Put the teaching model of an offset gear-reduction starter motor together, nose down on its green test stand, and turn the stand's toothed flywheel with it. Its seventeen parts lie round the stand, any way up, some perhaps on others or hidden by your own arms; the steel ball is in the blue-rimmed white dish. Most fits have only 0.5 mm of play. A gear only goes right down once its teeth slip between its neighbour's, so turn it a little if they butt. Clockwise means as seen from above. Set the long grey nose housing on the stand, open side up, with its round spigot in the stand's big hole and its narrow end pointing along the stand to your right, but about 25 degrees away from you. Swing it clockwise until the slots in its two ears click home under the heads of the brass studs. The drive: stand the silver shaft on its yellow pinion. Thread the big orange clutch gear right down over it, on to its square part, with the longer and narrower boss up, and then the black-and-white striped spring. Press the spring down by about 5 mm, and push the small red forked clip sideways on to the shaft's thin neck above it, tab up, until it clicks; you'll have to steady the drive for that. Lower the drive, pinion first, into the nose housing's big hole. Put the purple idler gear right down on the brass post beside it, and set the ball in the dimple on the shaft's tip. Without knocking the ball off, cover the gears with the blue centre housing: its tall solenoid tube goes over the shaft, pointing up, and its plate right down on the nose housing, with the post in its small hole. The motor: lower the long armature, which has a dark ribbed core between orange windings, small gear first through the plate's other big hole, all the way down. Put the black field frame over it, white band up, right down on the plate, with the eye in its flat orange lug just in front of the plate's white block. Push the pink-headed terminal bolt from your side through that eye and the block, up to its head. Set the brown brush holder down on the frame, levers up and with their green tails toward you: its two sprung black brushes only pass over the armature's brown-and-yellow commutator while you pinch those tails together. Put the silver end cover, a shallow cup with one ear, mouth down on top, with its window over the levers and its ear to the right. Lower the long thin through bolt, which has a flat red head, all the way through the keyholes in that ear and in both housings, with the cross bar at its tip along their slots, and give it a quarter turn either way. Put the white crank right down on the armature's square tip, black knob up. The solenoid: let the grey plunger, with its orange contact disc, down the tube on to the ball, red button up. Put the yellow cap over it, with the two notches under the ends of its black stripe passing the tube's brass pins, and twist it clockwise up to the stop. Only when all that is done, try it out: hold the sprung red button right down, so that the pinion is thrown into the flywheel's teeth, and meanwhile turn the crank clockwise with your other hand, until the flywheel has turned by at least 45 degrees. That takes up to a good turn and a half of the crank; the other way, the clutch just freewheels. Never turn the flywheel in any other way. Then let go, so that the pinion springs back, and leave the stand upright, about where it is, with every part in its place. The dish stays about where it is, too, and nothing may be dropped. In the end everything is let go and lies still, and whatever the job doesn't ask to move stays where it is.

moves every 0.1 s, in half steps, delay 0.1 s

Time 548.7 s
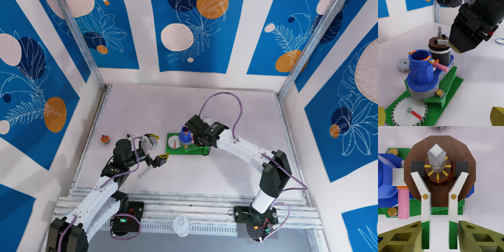C557 R521709368501587549600498500025 L478697352581524554555500417089

R500514498
R500510498
R502506496
R502506496
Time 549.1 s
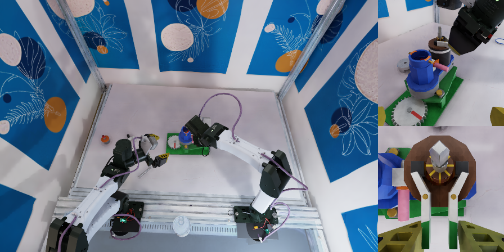C557 R521710368501587550600499500025 L478697352581524554555500417089

R502506496
R502506496
R502506498
R502506498
R500506496
R502506496
R502506498
R502506498
R502506498
R500506498
R500506498
R502506498
R500506498
R500506498
R500506498
R500506498
R500504498
R502504498
R502504498
R500502500
R500500500
R500500500502500500540
R500500502502500500540
R500498502502500500529
R500492504504500500505
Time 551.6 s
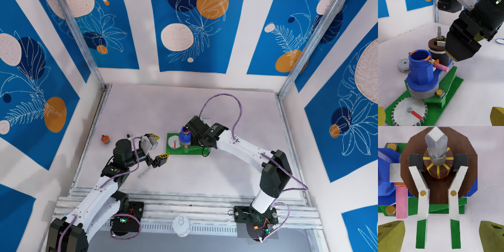C557 R521711368500588548600499501064 L478697352581524554555500417089

R500492504
R500492504
R500492504
R500492504
R500492504
R500492504
R500492504
R498492504
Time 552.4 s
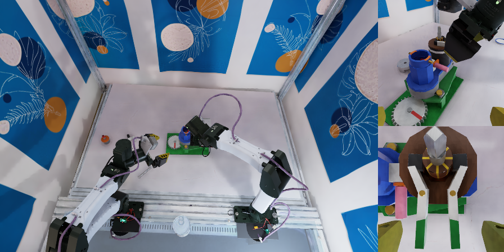C557 R521711368501588548600499501067 L478697352581524554555500417089

R498494502
R498494502
R496494502
R496494502
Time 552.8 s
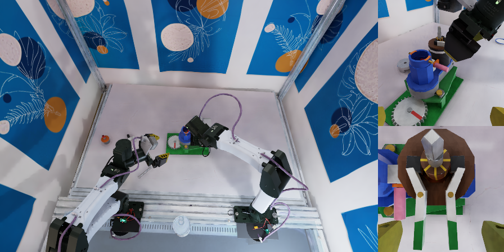C557 R521710368501587549600498500067 L478697352581524554556500417089

R496494500
R496494500
R496494502
R498494502
R498494502
R498496502
R498496502
R498496502
R498496502
R496496502
R498496502
R498498500
hold
R501488488498502498500 L497498524494498506500
R507478476496502494500 L496494548487496515500
R507462470496502496500 L495482572485494517500
R506454460496502496500 L496480580483494517500
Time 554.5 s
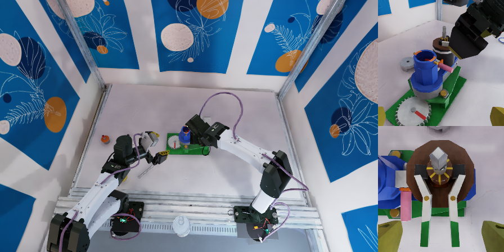C557 R520707369500586550600500501067 L477696357579528554557499418089

R506452456496500496500 L494486578483494517500
R508472462496502494500 L494486578485494517500
R515496471494504492500 L494488580483494517500
R517512479492504490500 L494496578481492517500
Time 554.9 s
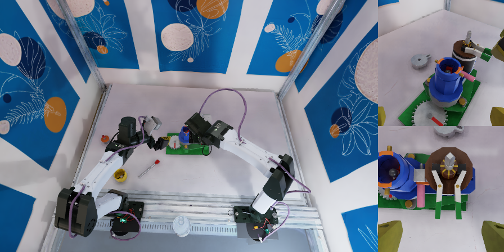C557 R519698365497585552600502502067 L478692371575539553559495420089

R515516483492504492500 L500496578481492519500
R513516483492504492500 L503496576479492521500
R511514485494504494500 L507498572481494521500
R509514488494504494500 L513498569479494521500
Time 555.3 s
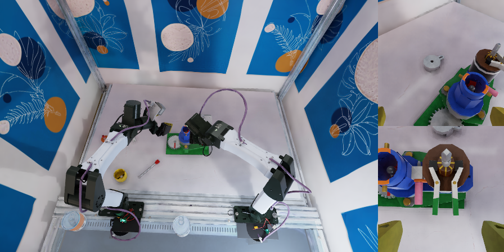C557 R520698364498586551600501501067 L479689386570548553563493423089

R506512490496502494500 L519504567477494523500
R504510494 L523504561477496523500
R502508496 L531512557477496527500
R500508500 L535522554475496529500
